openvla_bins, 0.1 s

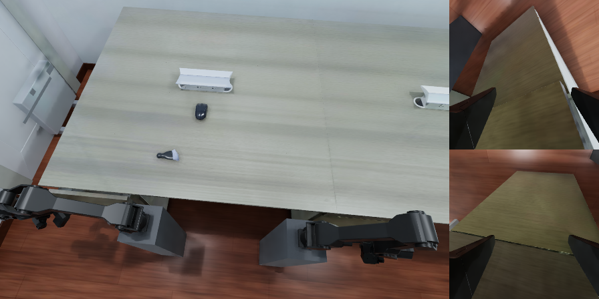R 574 356 1004, 24 8 97, -97 3 23, 86. L -707 248 1069, 27 7 96, -75 -61 26, 86. Camera 925, 1 -46 -89

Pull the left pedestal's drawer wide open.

128 128 128 128 128 128 255 128 139 122 129 125 122 255
